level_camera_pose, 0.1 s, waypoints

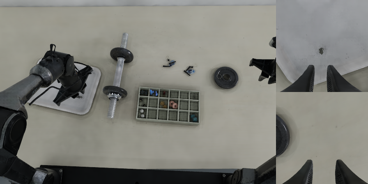R 433 749 336, 1 100 3, 93 0 -36, 26. L -221 791 302, 0 100 -2, 62 1 78, 15. Camera 855, -1 93 36, 100 1 0
R608687334501600503593500464026 L445698326500600498562501578015

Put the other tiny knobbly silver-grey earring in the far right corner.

R608687334501600502593500465025 L445698325500600499563501578015
